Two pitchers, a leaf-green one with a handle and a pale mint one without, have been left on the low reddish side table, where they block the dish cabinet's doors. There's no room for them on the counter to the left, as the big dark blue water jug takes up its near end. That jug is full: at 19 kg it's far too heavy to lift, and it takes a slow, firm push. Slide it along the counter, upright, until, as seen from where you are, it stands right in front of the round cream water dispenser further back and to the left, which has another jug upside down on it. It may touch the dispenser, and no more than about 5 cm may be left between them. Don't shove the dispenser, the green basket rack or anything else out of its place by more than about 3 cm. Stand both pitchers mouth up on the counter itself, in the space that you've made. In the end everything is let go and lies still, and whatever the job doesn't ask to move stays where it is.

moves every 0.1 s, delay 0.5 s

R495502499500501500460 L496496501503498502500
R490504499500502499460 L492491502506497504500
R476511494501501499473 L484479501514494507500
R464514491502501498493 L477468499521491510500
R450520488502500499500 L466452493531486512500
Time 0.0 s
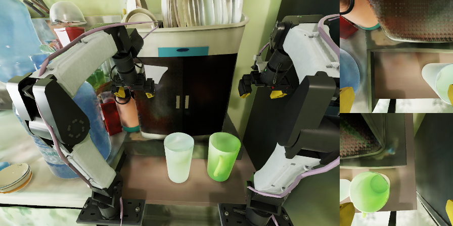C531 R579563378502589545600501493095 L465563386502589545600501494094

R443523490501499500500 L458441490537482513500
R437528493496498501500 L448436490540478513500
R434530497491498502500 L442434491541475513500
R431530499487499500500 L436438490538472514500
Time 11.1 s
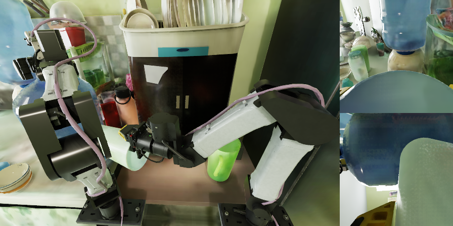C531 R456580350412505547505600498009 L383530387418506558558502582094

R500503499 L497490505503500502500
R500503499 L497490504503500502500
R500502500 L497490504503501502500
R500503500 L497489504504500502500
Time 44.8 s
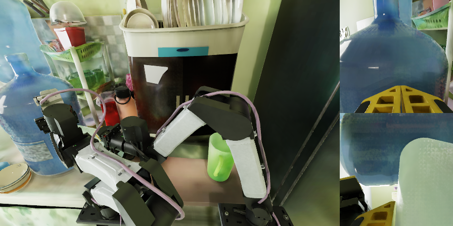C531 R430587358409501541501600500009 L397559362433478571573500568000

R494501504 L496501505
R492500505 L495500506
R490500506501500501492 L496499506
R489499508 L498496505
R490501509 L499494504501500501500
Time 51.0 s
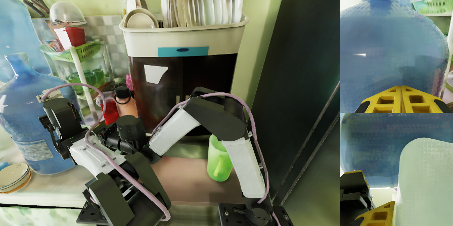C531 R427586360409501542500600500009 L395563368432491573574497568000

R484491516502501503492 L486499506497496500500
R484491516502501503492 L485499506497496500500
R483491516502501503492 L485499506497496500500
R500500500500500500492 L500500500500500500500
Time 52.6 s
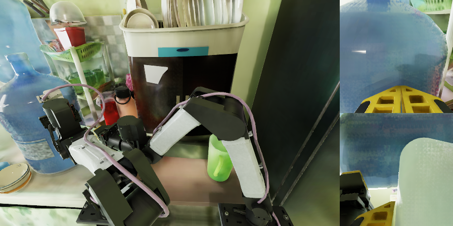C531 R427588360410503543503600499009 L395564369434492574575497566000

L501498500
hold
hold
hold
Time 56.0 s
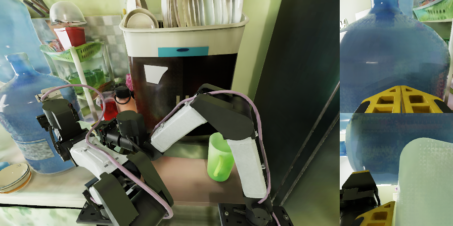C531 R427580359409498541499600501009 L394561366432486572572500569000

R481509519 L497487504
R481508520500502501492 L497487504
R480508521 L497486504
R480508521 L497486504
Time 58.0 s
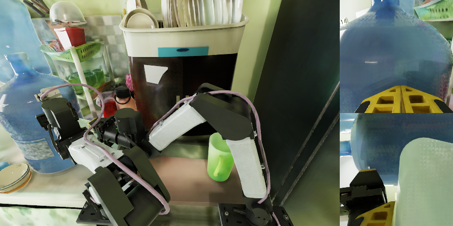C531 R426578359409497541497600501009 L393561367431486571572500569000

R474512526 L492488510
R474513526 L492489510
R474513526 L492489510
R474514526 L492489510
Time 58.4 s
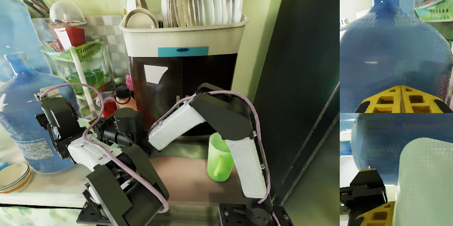C531 R426578359409497541497600501009 L393560368431485571572500570000

R474515525 L492490509
R474515526 L491490510
R473515526 L491490510
R473516526 L490490510
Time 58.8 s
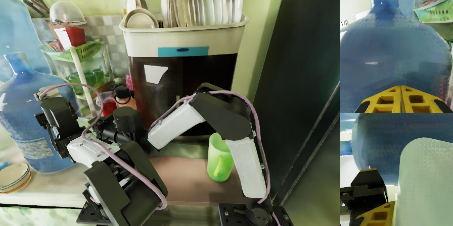C531 R425577360409497541497600501009 L392560368432484571572500569000

R473517526500503501492 L490490510
R473517526 L490490510
R500500500500500500492 L500500500500500500500
R500500500 L500500500
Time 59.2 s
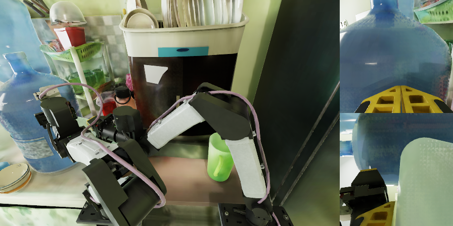C531 R425577360409497541497600501009 L392560369432484571572500569000

R501500500 L494498503
L496499502
L501497499
L504497496
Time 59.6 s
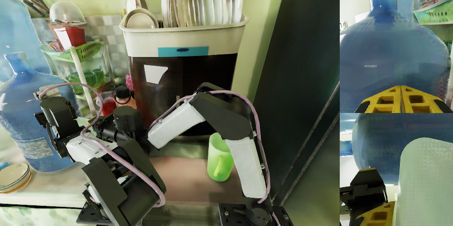C531 R425577360409498541498600501009 L392560368432483572573500569000

L504498497
L502500498
L499503501
L498505501498500497500
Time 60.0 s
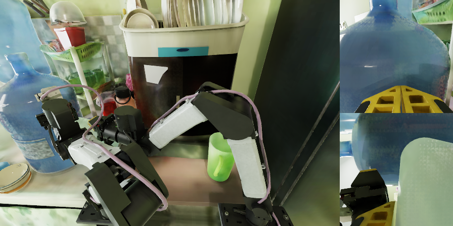C531 R426577360409498541499600501009 L393560368433483572573500568000

L498504502498500498500
L498504502498500498500
L499503502
R500503501
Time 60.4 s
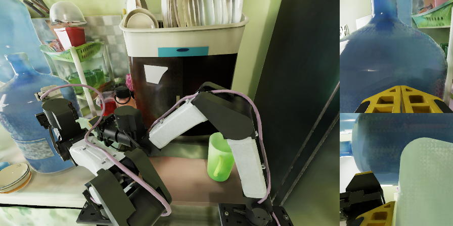C531 R426577360409498541498600501009 L394558367433480571573501569000

R500504501
R500504501 L500497500
R500504501 L500497500
R500504501 L500498500
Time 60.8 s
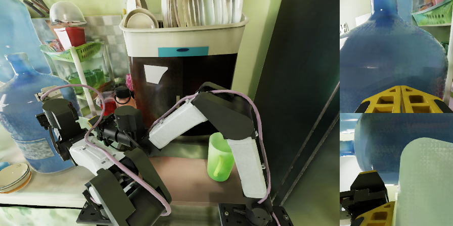C531 R426576360409497541497600502009 L394559367432482572573500569000

R500504501
R500504501
R500503500
R500503500
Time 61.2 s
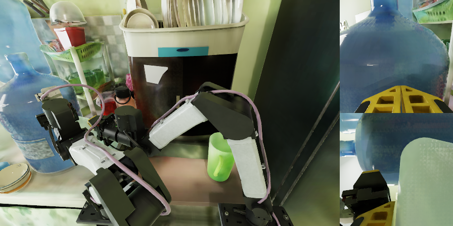C531 R426576360409496541497600502009 L394560367432484572573500569000

R502512500499500498492 L501498494
R504520499498501497492 L502498489502500501500
R502526499498501497492 L500498490
R499527500 L498501494
R493518502 L496506503500503498500
R490513504 L495506507501503498500
R488507505 L495503509502503499500
R487498506 L496498508502503500500
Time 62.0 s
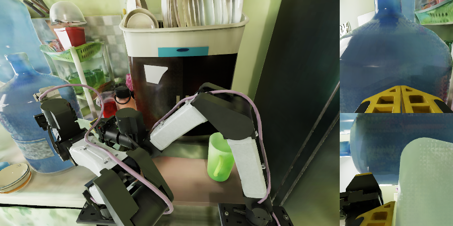C531 R427580360409499542500600501009 L393558365431482570571501570000

R488491514501503504492 L502493510503505501500
R500500500500500500492 L500500500500500500500
R500500500500500500492 L500500500
L498502496
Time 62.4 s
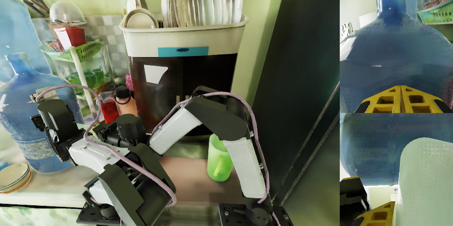C531 R427587360409502542502600500009 L391560365431483570571501571000

R499497501 L498503497
R499497501 L499503498
R499497501 L501503500
R499497501 L501503500
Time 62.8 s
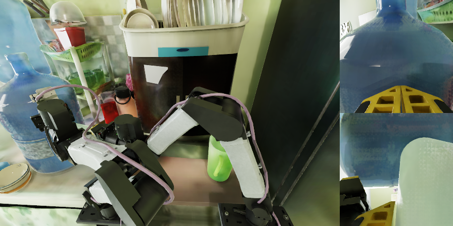C531 R425587360409501542501600500009 L391560365431483570571501570000

R499497501 L501503500
R498495503 L500502502501503499500
R497493505500499502492 L499502504502505499500
R496492507 L499501505502505499500
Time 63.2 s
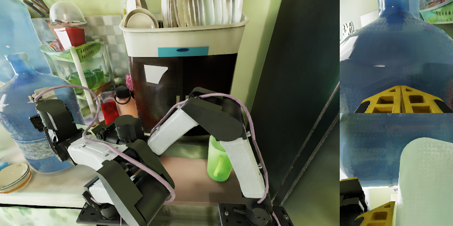C531 R425587360409501542502600500009 L390560364430483569570501571000

R494491507501499503492 L500499505502504499500
R493491508501500503492 L500498506502504499500
R492492510501500503492 L499497507502504499500
R493491516501503503492 L502496511501507500500
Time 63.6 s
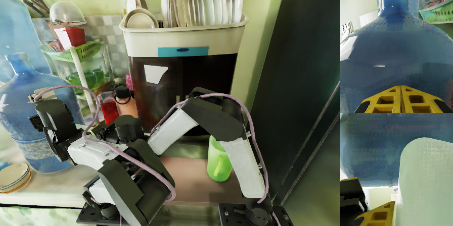C531 R425587360409502542502600500009 L390560364431484570571501571000

R494490523501505504492 L505495515501509500500
R497490530501508504492 L508494518500511500500
R499489537501511504492 L513494523500515501500
R501488544501514505492 L516493527500517501500
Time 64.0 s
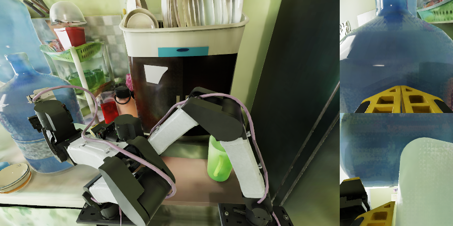C531 R425586360409501542501600500009 L390560364432484571572501569000

R503488551501516505492 L519493531499520501500
R503488552501516505492 L519493533499520501500
R504488553501516505492 L519493534500520501500
R500500500500500500492 L500500500500500500500
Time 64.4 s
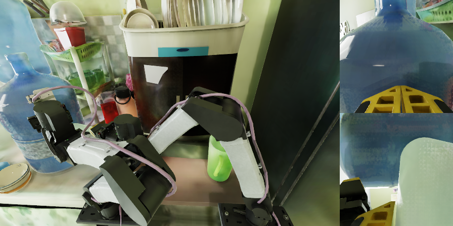C531 R425586361409501542501600500009 L390560364432484572573501569000

L500500500500500500500
R501500502 L497504492
R500500498 L497505493
L499505495
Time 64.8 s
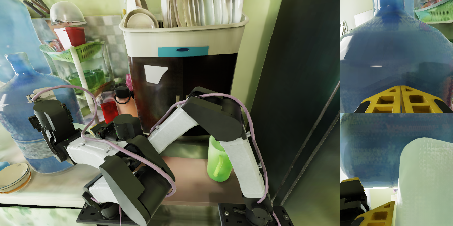C531 R425586361409501542502600500009 L391559365434483573574501567000

L501506500
L501506500
R501500502 L500506500
R501500502 L500506500
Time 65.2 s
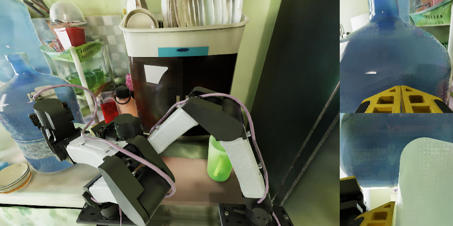C531 R425586361410501543502600500009 L391558365436482574575502566000

R501500502 L500506500
R501500502 L500505500
R501500502 L500505500
R501500502 L500505500
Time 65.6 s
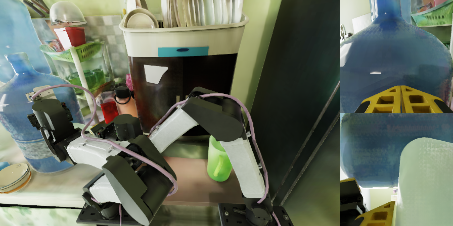C531 R425586361410501543502600500009 L391558365435482574575503566000

R501500502 L500504500
R501500502
R501500502
R501500502
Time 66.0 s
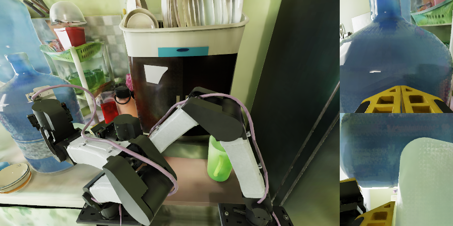C531 R425586361410501543502600500009 L392558365436482574575502566000

R501500502
R502500503 L501500501
R504500505500500501492 L503500503
R503500505 L507500508
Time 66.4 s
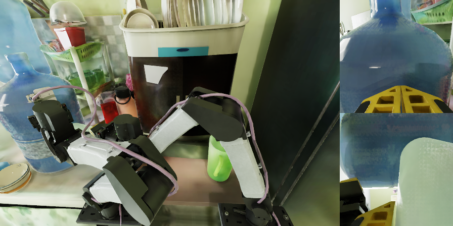C531 R425586361410501543502600500009 L392559365435483575575502566000

R502500503 L510501512501500500500
R501499503 L512502517
R500499504 L511502519502498500500
R499499504 L503499513501496501500
R498499505 L494498505501494502500
R497498506 L489495499501493503500
R496498507 L492491499502495504500
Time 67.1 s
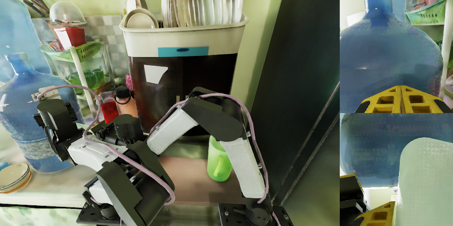C531 R425586361410501543502600500009 L395560368438483577578500563000

R495497509500500502492 L495489500502497504500
R495496511 L496488501502498504500
R494495515501502503492 L497486501502499504500
R493494518501503503492 L497484502502499504500
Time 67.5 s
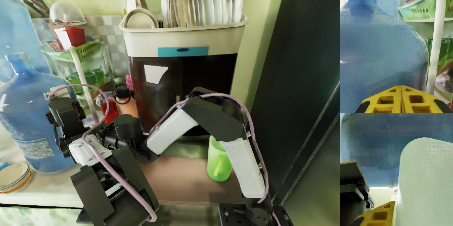C531 R425586361410501543502600500009 L398562374439485578579498562000

R494493523501505503492 L497482502502499505500
R494492528501507504492 L497481502503499505500
R495492533501508504492 L496480503503499505500
R495491537501510504492 L495479503503498505500
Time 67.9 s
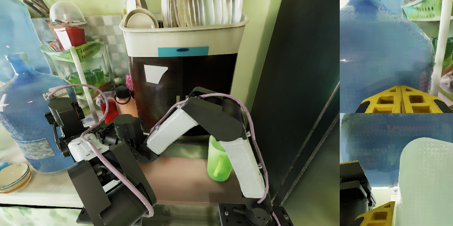C531 R425586361410501543502600500009 L396563374437486576577498564000

R496490541501511504492 L494479504502498504500
R500500500500500500492 L500500500500500500500
L500500500500500500500
R501501502 L500503494
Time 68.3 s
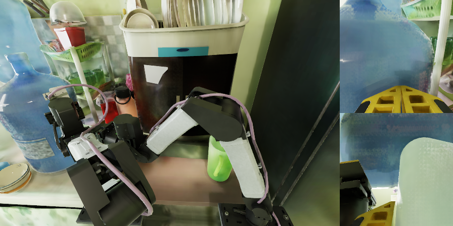C531 R425586361410501543502600500009 L396563375438486577578498563000

R500501498 L499505496
L499503496
hold
hold
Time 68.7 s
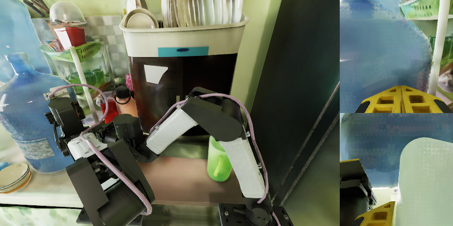C531 R425586361410501543502600500009 L396563375438486578578498562000

hold
hold
R499501504 L505499497499501501500
R497500507500501501492 L510497494
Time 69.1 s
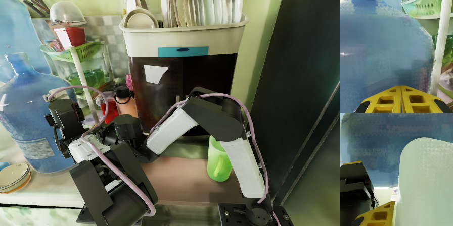C531 R425586361410501543502600500009 L396564374437486577578498563000

R496500508 L508497495
R494499507 L505497498
R493498509500501502492 L501500502
R492497510 L499502504
R492497510 L500500503
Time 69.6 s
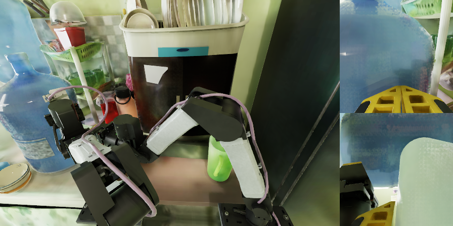C531 R425586361410501543502600500009 L397564373437487577578498563000

R493497510 L500497502
R493497510 L501496502
R493497510 L500496502
R493497510 L500496501
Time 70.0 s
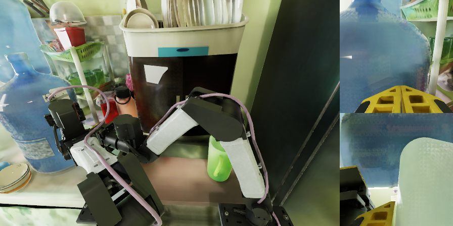C531 R425586361410501543502600500009 L398563372438486577578498563000

R493497510 L500495501
R493497510 L501493500
R493497510 L501494500
R493497510 L500495500
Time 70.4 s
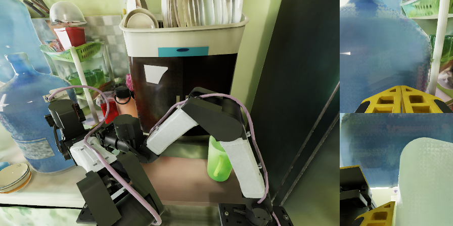C531 R425586361410501543501600500009 L398564372438487577578498563000

R493497510 L500497500
R493497510 L500498500
R493497510 L500498500
R493497510
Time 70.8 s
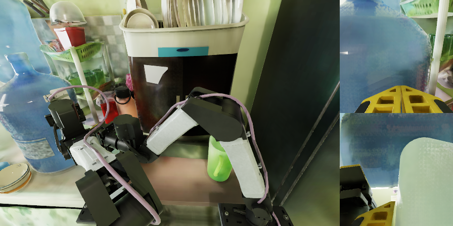C531 R425586361410501543502600500009 L398564372438487577578499563000

R493497510
R493497510
R493496517501504503492 L498499503499500500500
R493495524501507503492 L496499506498500499500
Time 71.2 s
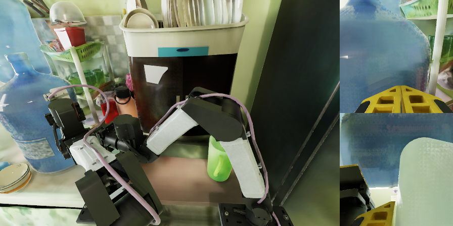C531 R425586361410501543502600500009 L398563372438487577578499563000

R494494530501509504492 L496499507
R494493535501510504492 L496500505
R496492541501512504492 L497501503
R497491546501514504492 L497499502500500500500
R497491546501514504492 L498496502
R497492547501514504492 L499495501
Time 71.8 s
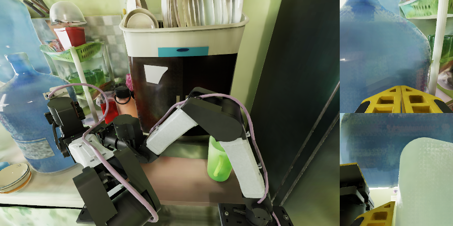C531 R425586361410501544501600500009 L397562374438488578578500562000

R497492547501514504492 L500495502
R497491548501514504492 L500496502
R497491549501514504492 L500496503
R497492550501514504492 L499496502
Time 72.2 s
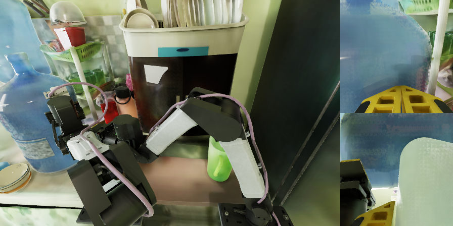C531 R425586361410501544501600500009 L397564375439491578579500562000

R497491551501515504492 L498496502
R497492553501515504492 L498495502501499501500
R497492554501515504492 L498496503
R498492555501515504492 L497496503
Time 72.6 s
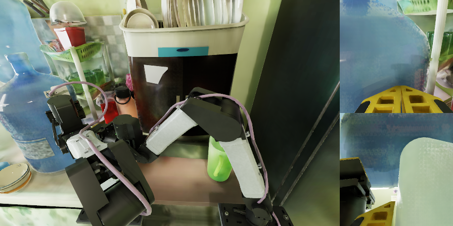C531 R425586361410501544501600500009 L397564376439491579579500561000

R498492557501515504492 L496497503
R498492558501515504492 L496497503501498501500
R498492560501515504492 L496497503
R498492561501515504492 L496497503501498501500
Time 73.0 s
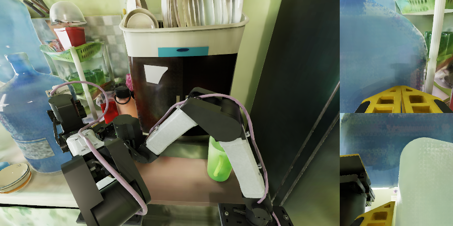C531 R425586361410501544501600500009 L397563378440491580580500560000

R498492562501515504492 L496496502
R498492563501516504492 L495496502
R498492564501516504492 L495496502502498500500
R498492566501517504492 L494497502
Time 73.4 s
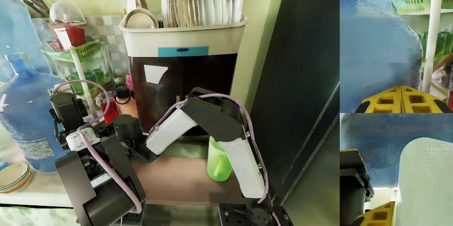C531 R425586361410501543501600500009 L398563380442491581581500558000

R498493567501517504492 L494497502502497500500
R498493568501517504492 L494497502501497500500
R498492570501517504492 L493497502501496500500
R498492570501518504492 L492497501501496500500
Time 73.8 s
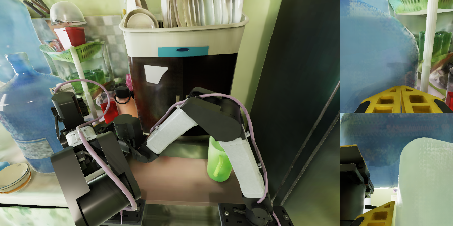C531 R425586361410501543501600500009 L398563383443491582582500557000

R498492571501518504492 L492497502501496500500
R498493571501518504492 L491497500502496500500
R498492571501519504492 L491497498502495500500
R498492572501519504492 L490498498501495500500
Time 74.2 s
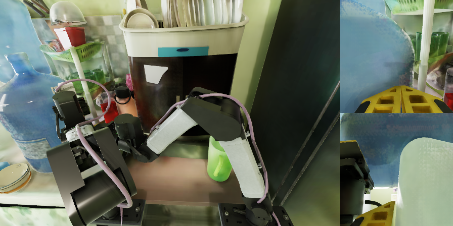C531 R425586361409501542501600500009 L399563385445491583583500555000

R498492572501519504492 L490498497501494500500
R498492571501519504492 L490498497501494500500
R498492572501520504492 L489498498501494500500
R498492572501520504492 L489498497501494500500
